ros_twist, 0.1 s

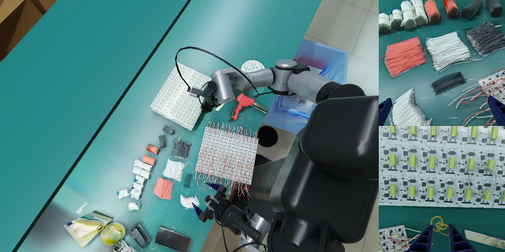R 436 -164 107, 24 2 -97, 11 -99 0, 19. L 256 225 132, 83 -10 -55, -13 -99 -1, 103. Camera 314 228 1143, 13 -24 -96, -87 -49 0

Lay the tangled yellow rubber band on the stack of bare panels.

right_twist: {linear: {x: 0.059, y: 0.001, z: -0.001}, angular: {x: 0.00, y: 0.00, z: 0.00}}
right_gripper: {position: 0.000}
left_twist: {linear: {x: 0.000, y: 0.000, z: 0.000}, angular: {x: 0.00, y: 0.00, z: 0.00}}
left_gripper: {position: 0.103}
